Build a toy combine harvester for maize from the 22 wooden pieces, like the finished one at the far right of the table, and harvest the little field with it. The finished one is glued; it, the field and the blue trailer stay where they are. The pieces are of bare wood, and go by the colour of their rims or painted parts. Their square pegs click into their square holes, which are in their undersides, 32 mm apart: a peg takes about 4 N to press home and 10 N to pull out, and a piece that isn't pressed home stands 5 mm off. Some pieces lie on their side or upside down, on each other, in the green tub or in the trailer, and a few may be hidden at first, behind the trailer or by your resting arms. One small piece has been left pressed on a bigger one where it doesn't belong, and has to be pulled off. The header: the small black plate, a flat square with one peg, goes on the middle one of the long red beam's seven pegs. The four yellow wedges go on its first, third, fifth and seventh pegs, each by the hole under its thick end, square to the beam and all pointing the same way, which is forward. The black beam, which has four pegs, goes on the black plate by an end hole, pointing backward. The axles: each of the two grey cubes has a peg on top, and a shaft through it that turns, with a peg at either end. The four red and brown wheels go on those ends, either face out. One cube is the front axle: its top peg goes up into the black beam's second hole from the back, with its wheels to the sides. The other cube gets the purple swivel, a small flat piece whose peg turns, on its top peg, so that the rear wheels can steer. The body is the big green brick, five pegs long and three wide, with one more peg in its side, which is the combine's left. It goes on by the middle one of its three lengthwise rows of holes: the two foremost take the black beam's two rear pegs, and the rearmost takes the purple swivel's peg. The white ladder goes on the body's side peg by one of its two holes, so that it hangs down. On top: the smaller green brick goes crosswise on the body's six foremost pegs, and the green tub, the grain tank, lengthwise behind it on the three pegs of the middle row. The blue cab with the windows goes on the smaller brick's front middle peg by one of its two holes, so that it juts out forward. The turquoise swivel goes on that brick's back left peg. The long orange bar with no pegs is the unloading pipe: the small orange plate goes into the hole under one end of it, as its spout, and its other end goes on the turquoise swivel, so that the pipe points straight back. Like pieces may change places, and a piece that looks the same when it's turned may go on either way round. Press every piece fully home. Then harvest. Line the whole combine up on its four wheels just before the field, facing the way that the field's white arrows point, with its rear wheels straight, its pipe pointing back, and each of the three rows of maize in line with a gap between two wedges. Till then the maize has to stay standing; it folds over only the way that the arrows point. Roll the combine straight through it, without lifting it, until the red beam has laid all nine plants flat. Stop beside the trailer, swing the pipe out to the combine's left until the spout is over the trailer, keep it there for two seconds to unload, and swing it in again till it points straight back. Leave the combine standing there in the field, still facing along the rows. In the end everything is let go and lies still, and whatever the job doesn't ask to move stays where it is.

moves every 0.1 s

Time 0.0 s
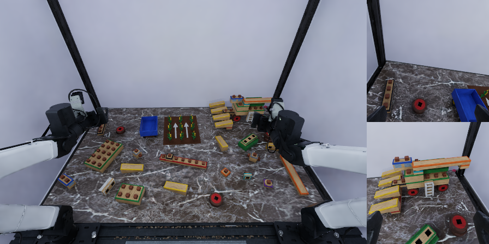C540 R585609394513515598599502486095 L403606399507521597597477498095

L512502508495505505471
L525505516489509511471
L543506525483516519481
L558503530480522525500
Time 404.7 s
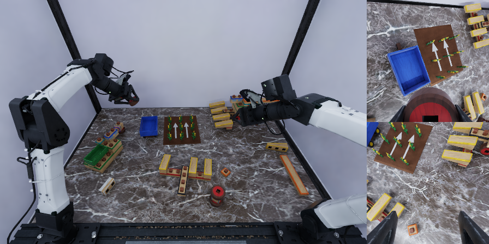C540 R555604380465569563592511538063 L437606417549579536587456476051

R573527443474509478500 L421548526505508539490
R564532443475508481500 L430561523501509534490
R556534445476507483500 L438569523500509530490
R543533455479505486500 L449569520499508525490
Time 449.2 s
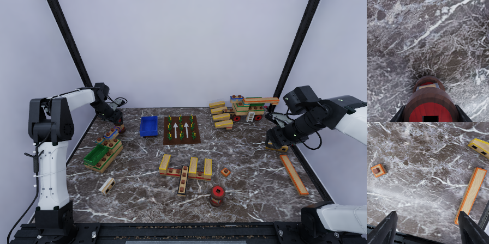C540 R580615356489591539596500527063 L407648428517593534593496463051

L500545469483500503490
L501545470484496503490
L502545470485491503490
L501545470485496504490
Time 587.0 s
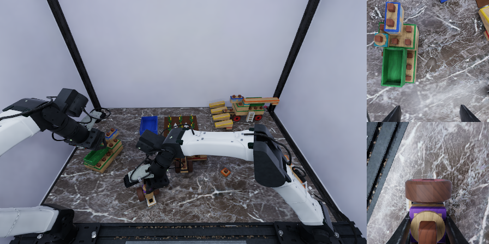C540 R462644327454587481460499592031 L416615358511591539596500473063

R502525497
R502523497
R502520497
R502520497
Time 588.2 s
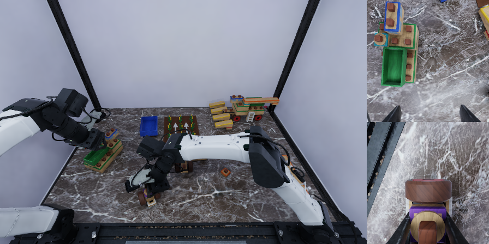C540 R462650326456587480459500591031 L416615357511591539596500473063

R501502501
R501502501
R501502501
R501502501
R501502501
R501502501
R501502501
R501502501
R501502501
R501502501
R501502500
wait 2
R501501500500500499522 L490506512502502499522
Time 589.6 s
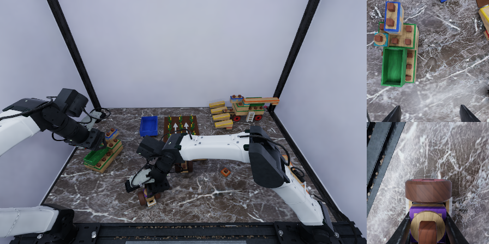C540 R462650326456587480459500591031 L416615358511591539596500473067

R501501500500500499522 L481513525502504498522
R501501500500500499521 L464524539506507498515
R500495499 L458532547508512497500
R506472503 L464542539511515497500
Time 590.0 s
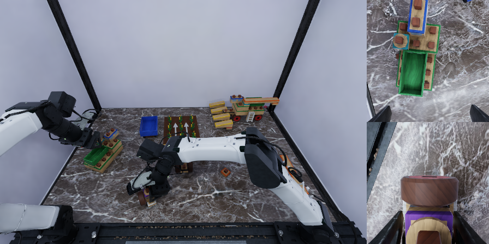C540 R463654327459589480459501591051 L402624366510592538597499477085

R514454507500500503500 L474546533513517498500
R526435517500503503500 L493540526513516499500
R535416526500506504500 L503530526512513499500
R543410539501514505500 L506513524511510499500
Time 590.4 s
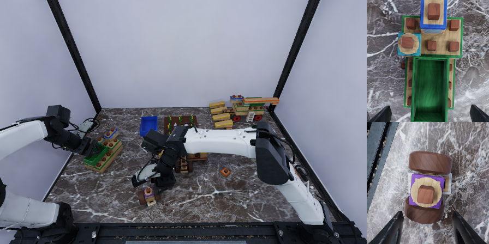C540 R470643331460590482462502592051 L396638371515590541595499469085

R548416545501519503500 L506503518509507499500
R556433546500524501500 L506498511507506499500
R561449544498528498500 L506499506505505499500
R568462542498532497500 L506500504504504499500
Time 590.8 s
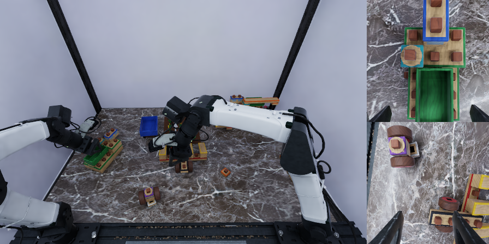C540 R485623347455589493483499598051 L396638374515588545594501467085

R574470540497534496500 L506500503503504499500
R578475535497536497500 L505500502502503499500
R579476533498536498500 L504499501502503499500
R582480527499537499500 L503500500
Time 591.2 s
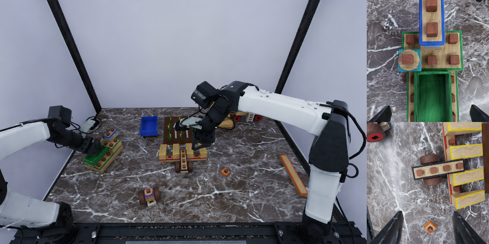C540 R506617358458591504511501599051 L397638375517587546593501464085

R582482523499538499500 L502500499
R584487516499539499500
R584489512500540500500
R585495505499541500500
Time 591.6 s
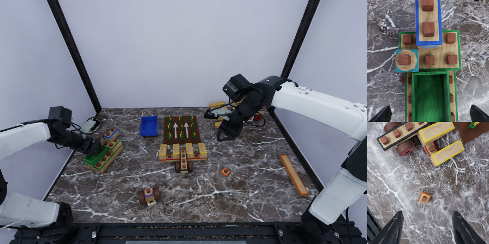C540 R535613364465592519550501587051 L398639375518587546593500463085

R585498500500542500500
R584501494500543500500
R584505488500543500500
R577508484501541501500
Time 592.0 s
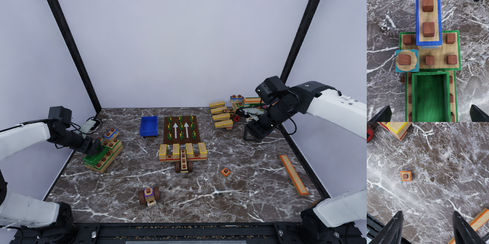C540 R561613362476592532580500560051 L398638375518587547593500463085

R570509481501539501500
R553509483500532501500
R540508486500526500500
R524507492499517500500
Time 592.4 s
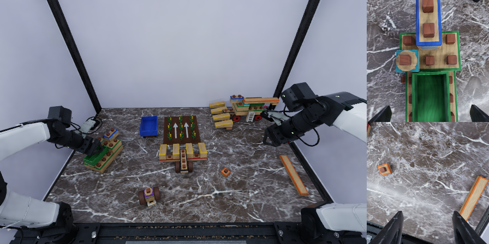C540 R577614357486591539594500535051 L398638375518587547593500463085

R513507495499511500500
R507505497499507500500
R505505498500506500500
R505504498500505500500
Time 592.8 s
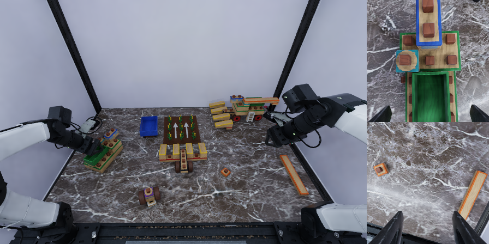C540 R578615357488591539595500530051 L398638375518587547593500463085

R504504498500505500500
R503502499500504500500
R502500500
hold
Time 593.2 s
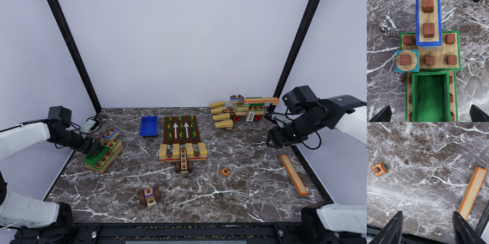C540 R579615356489592539596500527051 L398638375518587547593500463085

hold
hold
hold
L501510505
L503520509
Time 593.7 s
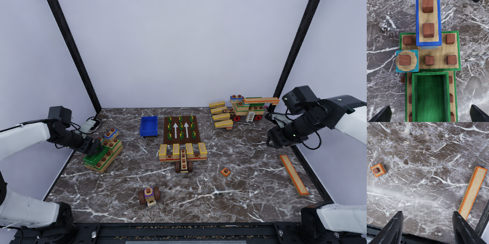C540 R579615356490592539597500526051 L398638375518586547593501463085

L505529515
L506538517
L504533517
L501524516
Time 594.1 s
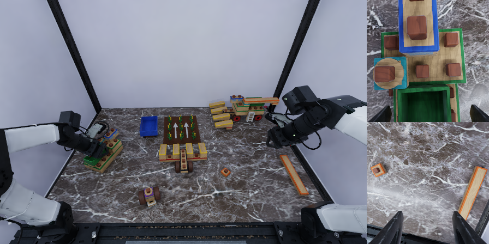C540 R579615356490592539597500526051 L401647378520588544592499461085

L498513513502497501500
L497508509502497501500
L498507505
L498507503
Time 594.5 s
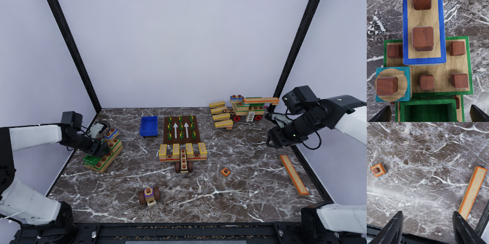C540 R579615356490592539597500526051 L401648381519586547592500462085

L498508502
L498508501
L498508500
L499506500
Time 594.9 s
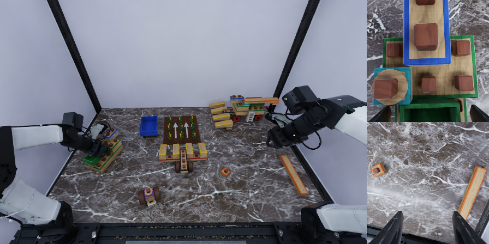C540 R579615356490592539597500526051 L400650381518587546593501463085

L499502500
hold
hold
hold
hold
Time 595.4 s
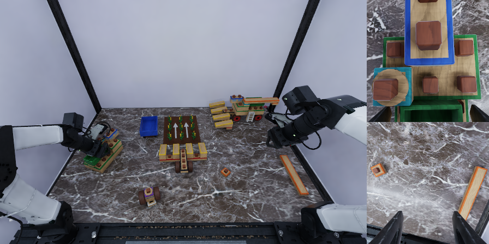C540 R579615356490592539597500526051 L400650381518587547593501464085

R487502510504491501500 L500500500500500500460
R475503519506482501500 L500500500500500500460
R456506530511470501500 L500500500500500500460
R441507537514461501500 L500500500500500500460
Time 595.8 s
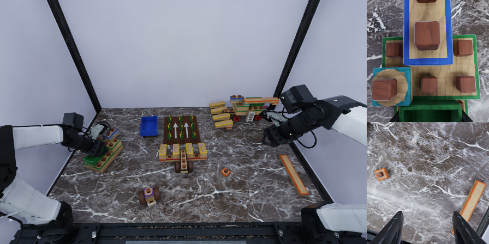C540 R576615360486589543593497536051 L400650381518587546593501463052

R431510536517456501500 L500500500500500500460
R427509534520455502500 L500500500500500500460
R426507527522454503500 L500488500
R425500522525454504500 L500477500
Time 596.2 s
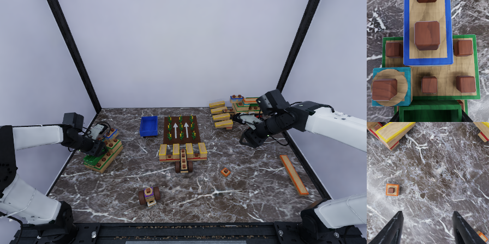C540 R557622368469585543571490570051 L400650381518587546593501463052

R424499516527454504500 L511462498496497499490
R424501510527454504500 L522448498492493497490
R425501503528455505500 L538442495491488497490
R426499499529455505500 L546439494492484497490
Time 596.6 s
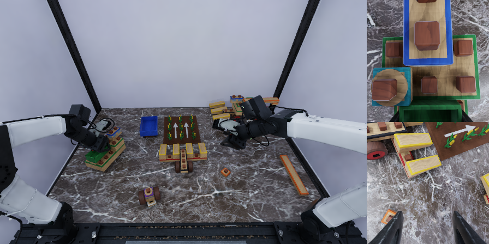C540 R537625371449575542536474590051 L406644379517592536594496466052

R428498491531456506500 L549450487492479499490
R429496486532456507500 L548460480490474500490
R432496479533457508500 L545469475492470503490
R434495476534458509500 L543473473494468505490
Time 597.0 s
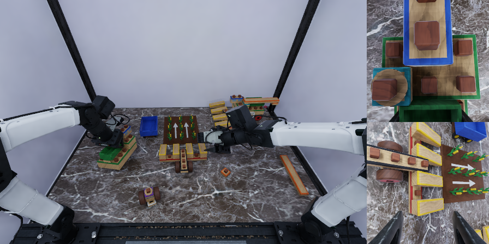C540 R515628367430562534495448585051 L427634371510596527598495483052

R438495470535459511500 L540476472498467507490
R441494465535459511500 L537476471501466508490
R445493459536460513500 L533472470507466508490
R448491455536461514500 L530469470512466508490
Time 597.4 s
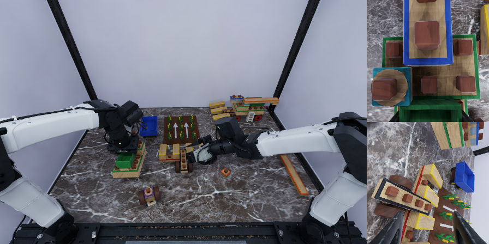C540 R499631357415549521471425560051 L443631359497597523600502505052

R454492450537462516500 L526467469517467507490
R458493447537463517500 L522466469521469506490
R467502453533468516500 L514468474522472504490
R473510460528473515500 L508469480523475503490
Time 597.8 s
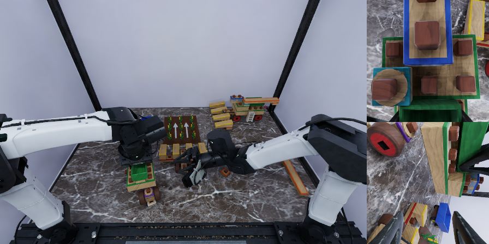C540 R488634343407536504466409523051 L456627345488594533597503525052

R484516474520482512500 L498478493519480502490
R491518484513488509500 L492486502516485503490
R495507491508493508500 L490491507513490503490
R496497494505495507500 L490494508511493504490
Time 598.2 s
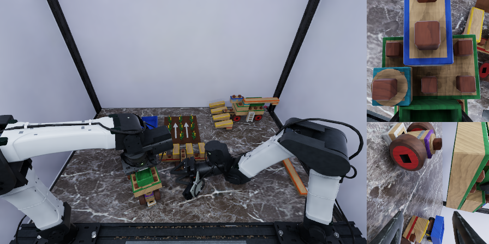C540 R485641339405532498468406509051 L457626342485591539593499538052

R496492494503496506500 L491497506509496505490
R497493494502496504500 L494497504508498505490
R498496494501496503500 L494494505508499504490
R499498493500496502500 L493492507508500504490
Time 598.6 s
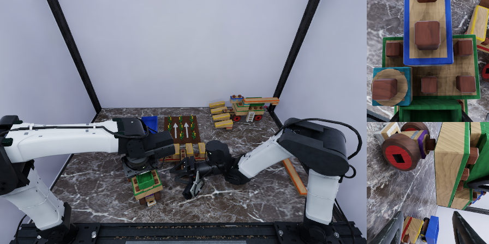C540 R485639339404528498472404507051 L458628340484591539592500540052

R499499494500497501500 L492490509508500504490
R499501496 L491489510508500504490
R500502497 L491488510508500504490
R500502498 L491488509508500504490
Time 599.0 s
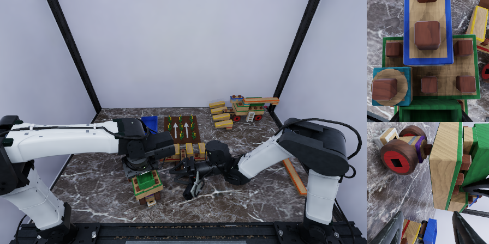C540 R484639338404527496473404506051 L458628341483590540592499540052

R500502500 L491489509507500504490
L492490507506500504490
L493491504504500503490
L496493503
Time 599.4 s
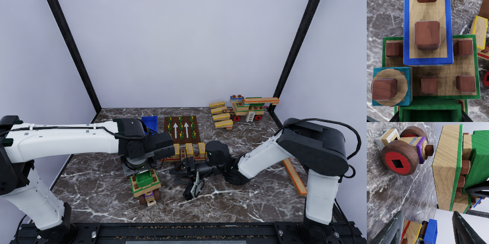C540 R484639338404527496472404506051 L456627342480587544592501540052

L498494501
L501495501
L502496500
L503496500
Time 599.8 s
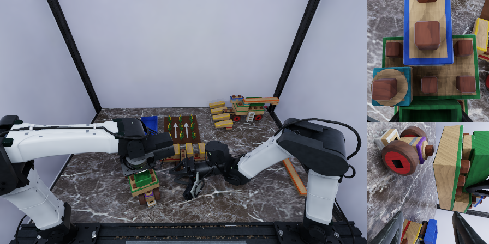C540 R484639338404527496472404506051 L455627343479587545592502540052

L503496500
L503497500
L502498500
hold
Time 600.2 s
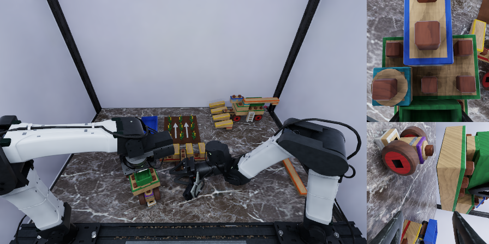C540 R484639338404527496472404506051 L456626343480587545592500540052

hold
hold
hold
hold
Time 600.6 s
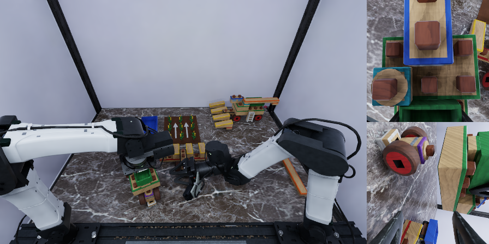C540 R484639338404528495472404506051 L456626343480587545592500540052

hold
L502502500500503500490
L504503500499505500490
L506505500499508500490
L507506500499510500490
L508509500499511500490
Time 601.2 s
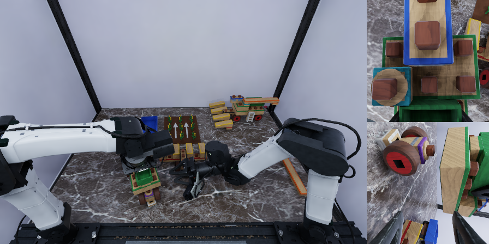C540 R484639338404528495472404506051 L457625343482587546593500537052

L507511500499512501490
L504512499499509501490
L502511499499507502490
L501509499499505501490
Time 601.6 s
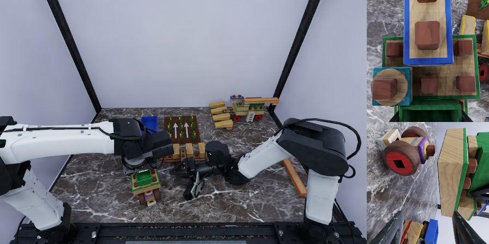C540 R484639338404528495472404506051 L458626343485587548596500529052

L501509499499504501490
L500509499499503501490
L500509498
L500508498
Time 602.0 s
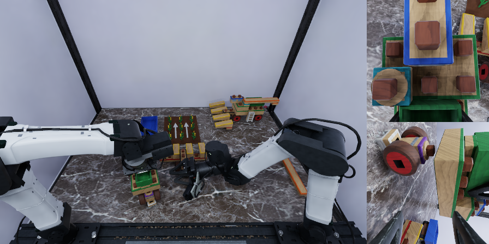C540 R484639338404528495472404506051 L458627343486587548596501527052

L501505499
L501502499
L501501500
hold
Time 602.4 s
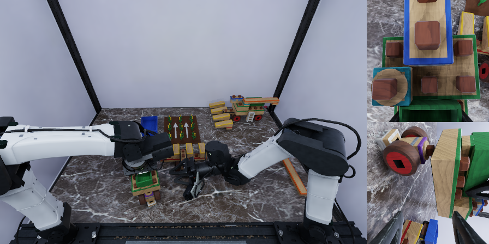C540 R484639338404528495472404506051 L458628343486587548596501526052

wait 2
L501501499
L503502498499499499490
L503502498
L502501499
L502501499
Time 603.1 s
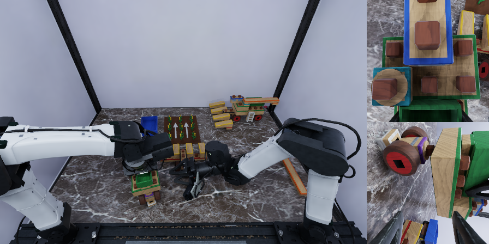C540 R484639338404528495472404506051 L458628343487587547597501526052

L502501500
L502501500
L502501500
hold
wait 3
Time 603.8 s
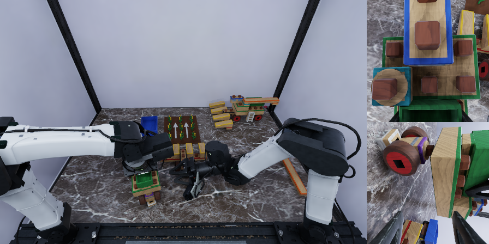C540 R484639338404528495472404506051 L459628342487587547596500527052

hold
L502501501
L502501501
hold
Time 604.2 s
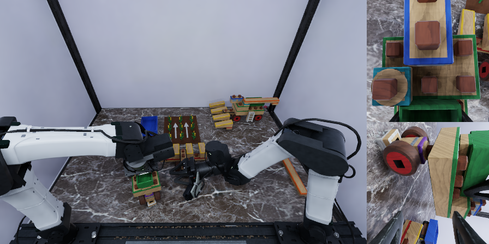C540 R484639338404528495472404506051 L459629342486587547596501527052

hold
L501498500
hold
hold
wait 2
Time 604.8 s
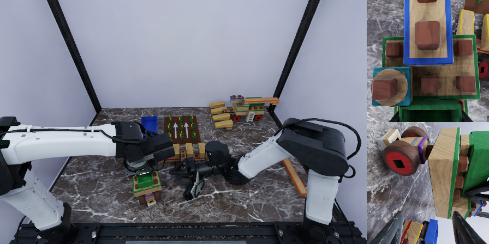C540 R484639338404528495472404506051 L459628343487587547596500527052

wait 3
L500503500
L500506500
L499506500
L499506500
L498506500
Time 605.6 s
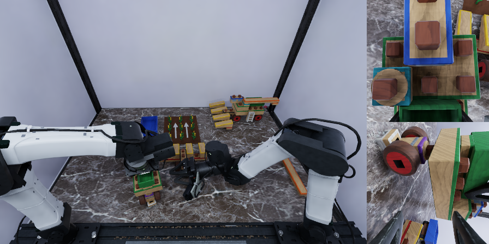C540 R484639338404528495472404506051 L460628343488587547596499527052

L497506499
L497506499
L497506499
L497506499
L496505499
